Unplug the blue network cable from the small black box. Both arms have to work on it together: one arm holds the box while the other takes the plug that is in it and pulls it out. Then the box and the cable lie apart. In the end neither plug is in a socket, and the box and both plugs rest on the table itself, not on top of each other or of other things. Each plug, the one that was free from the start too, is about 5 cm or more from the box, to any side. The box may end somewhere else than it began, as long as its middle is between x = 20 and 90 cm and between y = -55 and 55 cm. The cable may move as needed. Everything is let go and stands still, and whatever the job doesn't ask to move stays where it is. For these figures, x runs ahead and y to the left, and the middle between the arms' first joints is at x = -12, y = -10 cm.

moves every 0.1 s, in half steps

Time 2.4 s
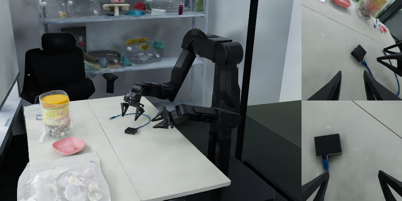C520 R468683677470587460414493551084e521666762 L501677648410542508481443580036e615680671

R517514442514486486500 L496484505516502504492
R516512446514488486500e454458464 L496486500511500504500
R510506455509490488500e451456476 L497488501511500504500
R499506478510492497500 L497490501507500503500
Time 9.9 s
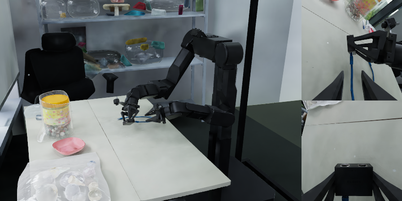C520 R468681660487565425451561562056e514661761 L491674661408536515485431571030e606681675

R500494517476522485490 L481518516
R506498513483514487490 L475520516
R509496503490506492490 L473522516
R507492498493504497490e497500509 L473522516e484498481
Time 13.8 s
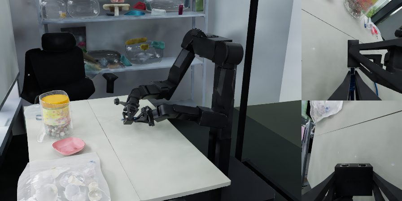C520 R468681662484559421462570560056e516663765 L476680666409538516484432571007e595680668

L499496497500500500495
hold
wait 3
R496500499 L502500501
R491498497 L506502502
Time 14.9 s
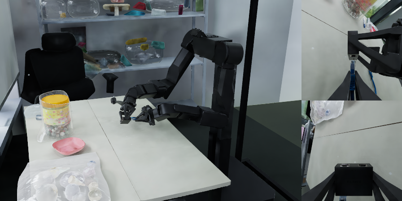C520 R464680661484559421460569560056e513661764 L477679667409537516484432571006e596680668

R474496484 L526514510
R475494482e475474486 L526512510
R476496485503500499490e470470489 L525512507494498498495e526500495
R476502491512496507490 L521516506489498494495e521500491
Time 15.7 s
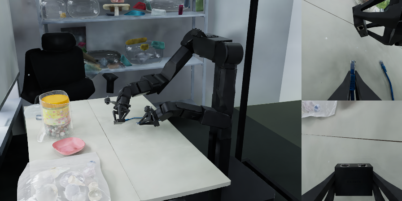C520 R455681659484572433451553569056e502648757 L483686667414551504474450582006e599680666

R482526513535488515490 L502506505470502484495
R485528512537488514490 L499506502470500484495
R486528510537488514490 L499506508471500485495
R489524507536488513490 L500512506470500484495
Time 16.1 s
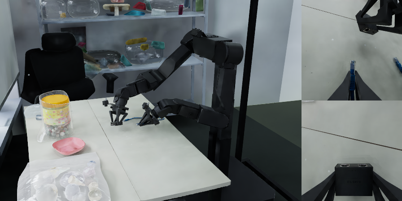C520 R451685662481584450442532575056e497641754 L483687666420560492468470590006e595679664

R494522500536486513490 L502514507470502483495
R494522500536486513490 L503522503471502481495
R492522504532490512490 L502522501474500484495
R492520504524492509490 L501522503479500488495
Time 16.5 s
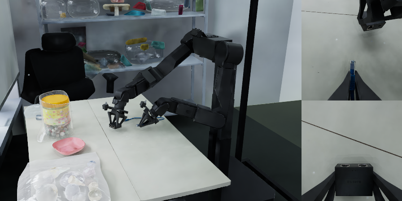C520 R449689663476592470433507574056e495633747 L483689665428565477465494593006e591678663

R497518501517494506490e497476473 L502520505486502491495
R500516500509498503490 L502520505494502493495
R501514498506498502490 L501518503
R503514497 L503520503496500499495
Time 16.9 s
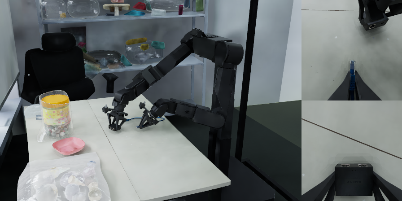C520 R448692664475594475432501573056e495631744 L483691665429566475465498594006e590678662

R504514495 L503518503
R505512491 L506520507
R507508494 L506518507
R508504495 L506514507
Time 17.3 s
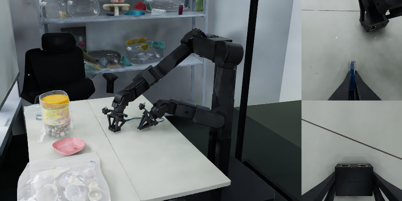C520 R448693664475594475432501573056e495631743 L483692665429565474465499594006e590678662

R507504494 L505512508
R507504492 L505512508
R507504494 L505512508
R507502494 L505512508
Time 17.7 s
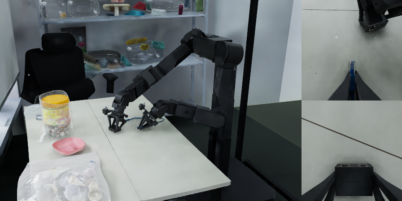C520 R448694664475594476432501573056e495630743 L483692665429566474465499594006e590678662

R503502497 L506510507
L507508505
L506506502
hold
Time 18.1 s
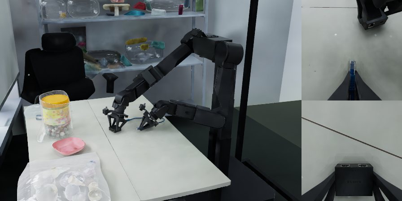C520 R449694664475594476432501573056e496630742 L484693665430566474465499594007e591678663

hold
hold
R502500501502500501514 L500500500500500500517
R502500501502500501510 L500500500499500497517
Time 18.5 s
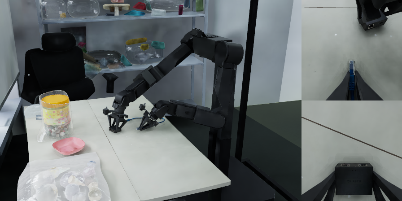C520 R449694664475594476432501573057e496630742 L484693665430566474465500594009e591678663

R501500498500498500507 L500500500501500498514
hold
hold
hold
hold
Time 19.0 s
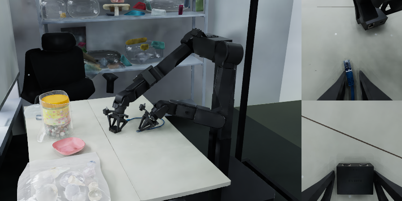C520 R449694663475594476431501572064e496630742 L484694665430567474465500594023e591678663

R499498502500500500515 L498496499500500500516
R499496502500500500515 L500496500500500500516
R506474507499500502509 L507474503499500502508
R510452514 L516452504
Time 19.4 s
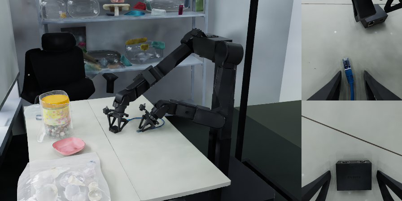C520 R450691664475594477432500574078e495631745 L485693666432568475465500594038e591678662

R520434527489496511500 L522428498495500513500
R526430544483496517500 L533422493492500521500
R540446547482494515500 L541438487490500520500
R544458538482492513500 L536448490491500518500
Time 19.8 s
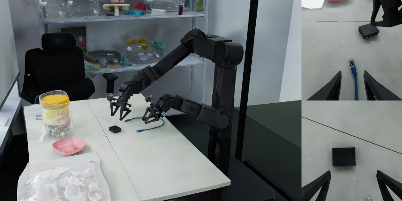C520 R452679674465589470433499574078e492635760 L490680664424559472465499594038e596678661

R533472514489492507500 L521468495494500511500
R521486501495496502500 L509484499
R508498501 L504496500
R506502502 L504498500
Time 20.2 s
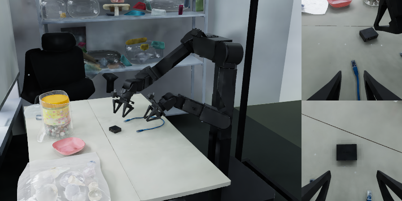C520 R454676674463587466432500573078e492637764 L491677664422556471465499594038e598678660

R506504500 L504498500
R506504500 L504498500
R506504500 L504498501
R504502501
hold
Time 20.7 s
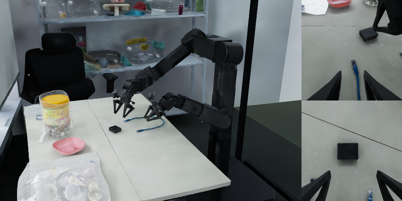C520 R455676674464587466432500573078e492637764 L492677664422556471465500594038e598678660

hold
hold
hold
hold
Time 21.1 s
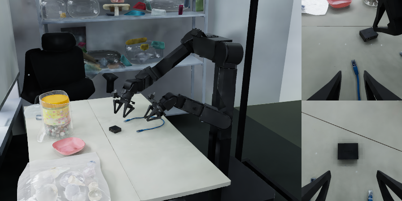C520 R455676674464587466431500573078e492637764 L492677664422556471465500594038e598678660

hold
hold
hold
hold
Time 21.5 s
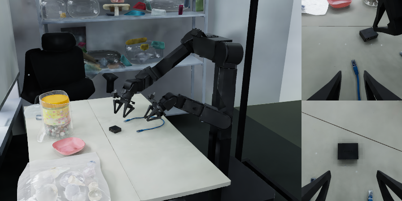C520 R455676674464587466431500573078e492637764 L492677664422556471465500594038e598678660

hold
hold
hold
hold
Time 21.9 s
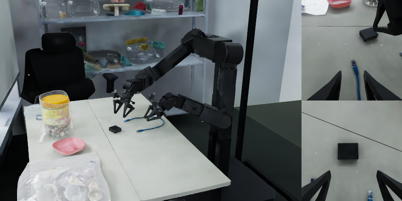C520 R455676674464587466431500573078e492637764 L492677664422556471465500594038e598678660

done
